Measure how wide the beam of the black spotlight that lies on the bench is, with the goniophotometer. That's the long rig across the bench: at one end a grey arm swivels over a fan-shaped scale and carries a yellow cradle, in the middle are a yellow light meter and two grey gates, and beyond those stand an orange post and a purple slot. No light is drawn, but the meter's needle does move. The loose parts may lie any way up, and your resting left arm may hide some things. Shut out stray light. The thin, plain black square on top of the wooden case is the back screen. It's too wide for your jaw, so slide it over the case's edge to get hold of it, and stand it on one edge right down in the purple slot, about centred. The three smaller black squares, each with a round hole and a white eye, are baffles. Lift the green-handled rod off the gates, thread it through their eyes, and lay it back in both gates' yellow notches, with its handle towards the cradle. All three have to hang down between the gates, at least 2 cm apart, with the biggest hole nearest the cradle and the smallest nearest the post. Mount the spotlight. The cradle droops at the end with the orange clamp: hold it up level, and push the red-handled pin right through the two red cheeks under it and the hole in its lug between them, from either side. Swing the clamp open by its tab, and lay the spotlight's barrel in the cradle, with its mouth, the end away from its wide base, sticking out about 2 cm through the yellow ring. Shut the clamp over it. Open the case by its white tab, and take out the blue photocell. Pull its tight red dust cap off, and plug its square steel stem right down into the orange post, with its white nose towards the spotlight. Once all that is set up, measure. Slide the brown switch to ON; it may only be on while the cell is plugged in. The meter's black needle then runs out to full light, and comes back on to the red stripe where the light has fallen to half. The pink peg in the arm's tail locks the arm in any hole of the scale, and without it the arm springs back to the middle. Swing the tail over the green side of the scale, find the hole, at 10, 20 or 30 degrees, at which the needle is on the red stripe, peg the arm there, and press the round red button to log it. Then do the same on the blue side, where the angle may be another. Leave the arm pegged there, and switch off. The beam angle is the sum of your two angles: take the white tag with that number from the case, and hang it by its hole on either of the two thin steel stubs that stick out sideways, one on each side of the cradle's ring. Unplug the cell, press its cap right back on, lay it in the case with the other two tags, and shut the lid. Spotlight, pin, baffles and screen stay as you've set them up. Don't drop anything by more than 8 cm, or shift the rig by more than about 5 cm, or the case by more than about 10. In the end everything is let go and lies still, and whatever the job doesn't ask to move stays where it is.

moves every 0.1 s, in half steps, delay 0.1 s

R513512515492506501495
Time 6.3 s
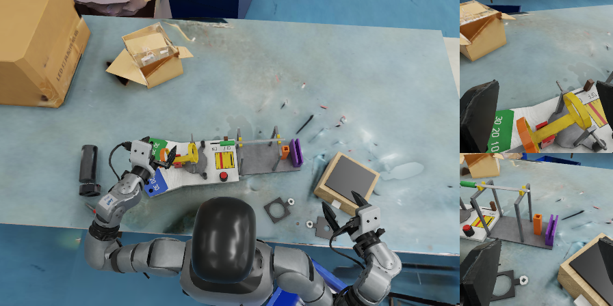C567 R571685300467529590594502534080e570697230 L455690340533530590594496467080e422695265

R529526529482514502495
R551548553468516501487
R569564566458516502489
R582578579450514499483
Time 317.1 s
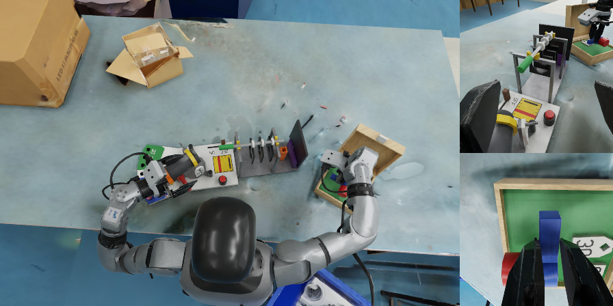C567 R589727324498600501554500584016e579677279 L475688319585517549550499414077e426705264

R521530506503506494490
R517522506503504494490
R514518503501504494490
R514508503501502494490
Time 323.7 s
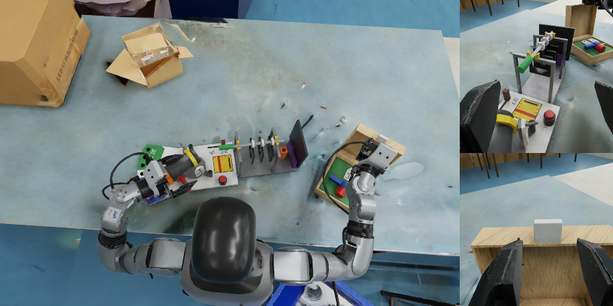C567 R612694343554518582583502444044e580695261 L475688319585517549550499414077e426705264

R500492498
R500492498
R500492498
R500492498
R500492498
R498494500
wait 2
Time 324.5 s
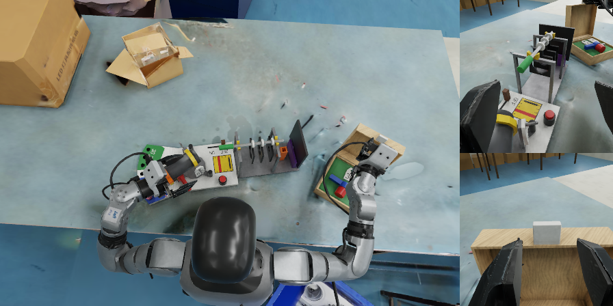C567 R612694343555517582583501444044e580695261 L475688319585517549550499414077e426705264

hold
R507498513
R515498529
R521504532
R521512526496502500500
R518514518
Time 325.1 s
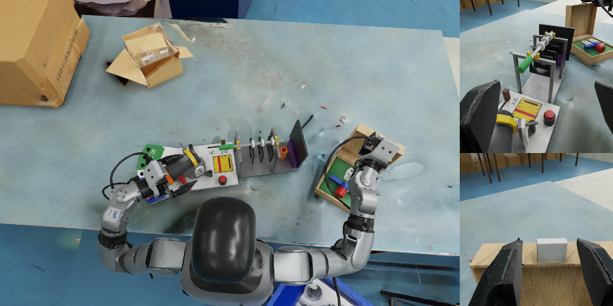C567 R615693348554516582583502445044e580694265 L475688319585517549550499414077e426705264

R514512519
R509508511
R505506506
R500506502498500500494
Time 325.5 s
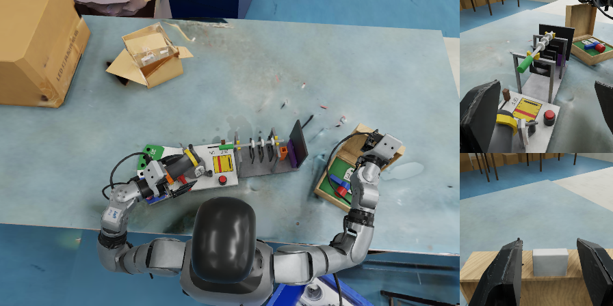C567 R617694350555517582583502444044e579694268 L475688319585517549550499414077e426705264

R498504502498500500494
R498504502498500500488
R498502502498500500488
R496502502498500500488
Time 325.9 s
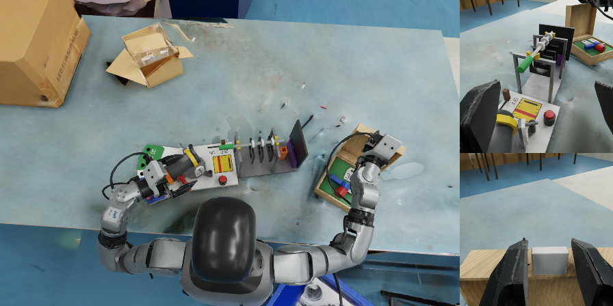C567 R617694350555517582583501444029e579694268 L475688319585517549550499414077e426705264

R496502502498500500488
R484500483502500498488
R472498462504500496494
R456498442508498495494
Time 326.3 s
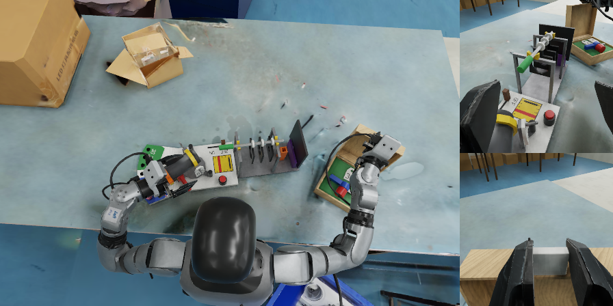C567 R616693348555516582583500444026e579695266 L475688319585517549550499414077e426705264

R449504431508500497494
R447514425508500497504
R447516427510500497500
R449528427510500497500
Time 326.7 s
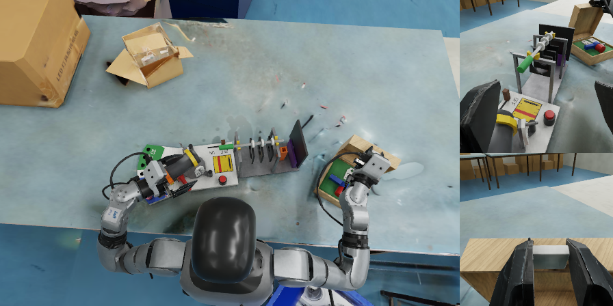C567 R607695334555509583583500444026e577700250 L475688319585517549550499414077e426705264

R451536428510500495500
R453544432508500495500
R456548436506500495500
R460560440500502500500
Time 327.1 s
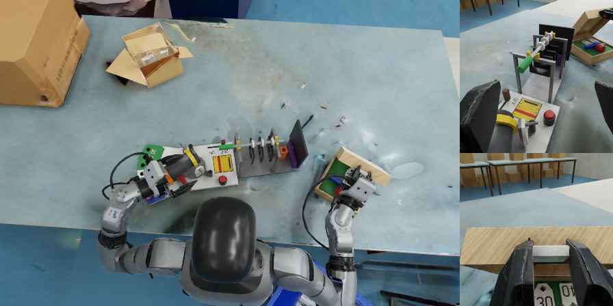C567 R599702322555503583583501445026e569704237 L475688319585517549550499414077e426705264

R460564443
R465574449492500505500
R467584453489500507500
R472594460485500509500
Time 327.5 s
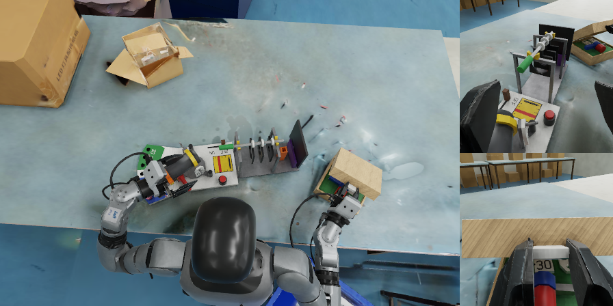C567 R593712313556504583583501444026e560707229 L475688319585517549550499414077e426705264

R474604464483500512500
R479602472483500512500
R482604478481500512500
R486592483481500512500
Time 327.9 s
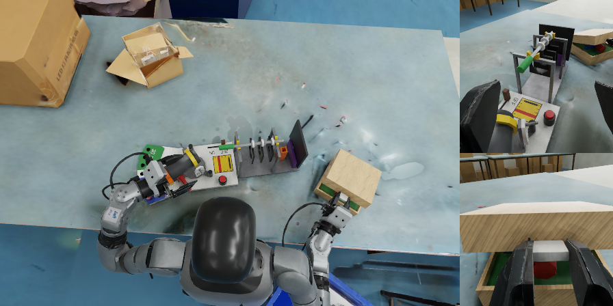C567 R591725309555509583583501444026e555709227 L475688319585517549550499414077e426705264

R491572487485500509500
R493560489489500507500
R491560489489500509500
R491540487491502507514
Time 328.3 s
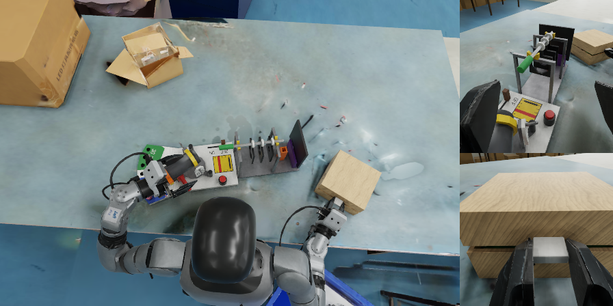C567 R590732309555513583583500445026e554710228 L475688319585517549550499414077e426705264

R489520487493502507511
R487512491495500507512
R487506495496498504505
R480506482496498504505
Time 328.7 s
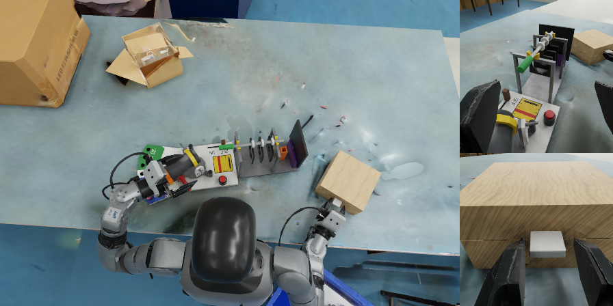C567 R590733308555515582583500444041e553710227 L475688319585517549550499414077e426705264

R471502467497500506500
R464484461499500506513
R463466465500498504512
R467454473500498504522
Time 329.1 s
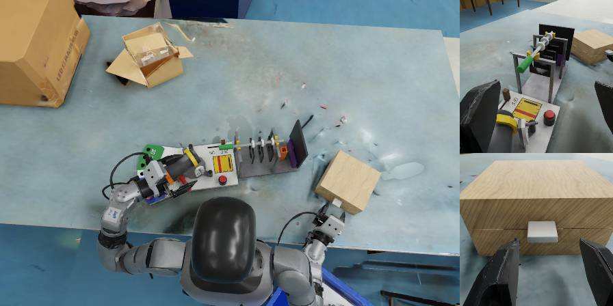C567 R587730302556516581582500443054e552706222 L475688319585517549550499414077e426705264

R472450477500498504517
R476456482499498506518
R482464484499500506510
R487484489499502506505
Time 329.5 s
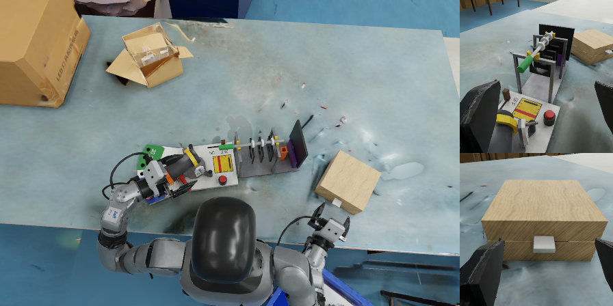C567 R584721299554515583584499445079e551700218 L475688319585517549550499414077e426705264

R491498493499502506500
R493508493499502506500
R495510492497502506500
R495510492497502506500
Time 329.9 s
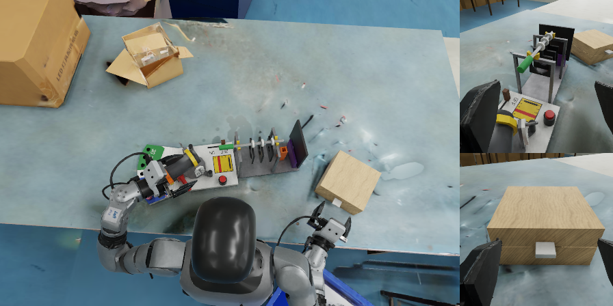C567 R584720299555515582583499445079e552699217 L475688319585517549550499414077e426705264

R495510492499502506500
R493512493499502506500
R495510492497502506500
R495512492497502506500
R493512493497500506500
R493512493497502506500
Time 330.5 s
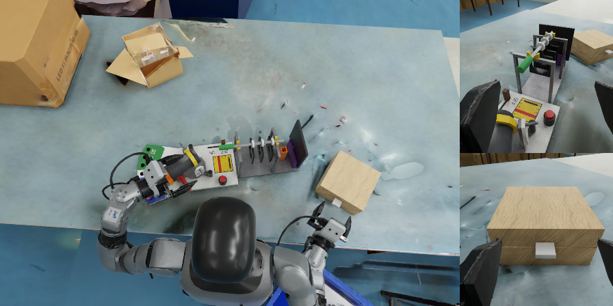C567 R584720299555515582583499445079e552699217 L475688319585517549550499414077e426705264

R495512492497502506500
R495512492497502506500
R493512493497502506500
R493510493499502506500
R493510493499502506500
R493510493499500506500
R493512493497500506500
R495512492497502506500
R495512490497502506500
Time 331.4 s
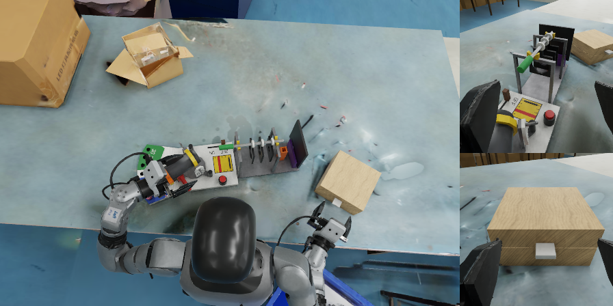C567 R584719299555515583584499445079e551699217 L475688319585517549550499414077e426705264

R495512490497502506500
R495512492497502506500
R495512492497502506500
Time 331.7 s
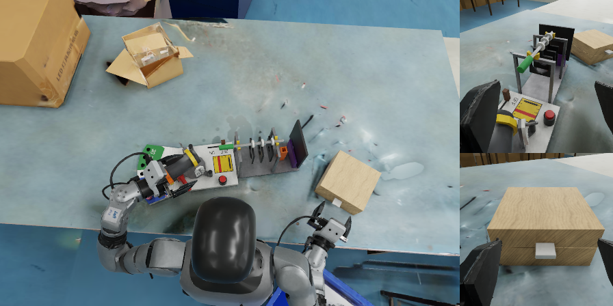C567 R584719299555515583583499445079e552699217 L475688319585517549550499414077e426705264

done
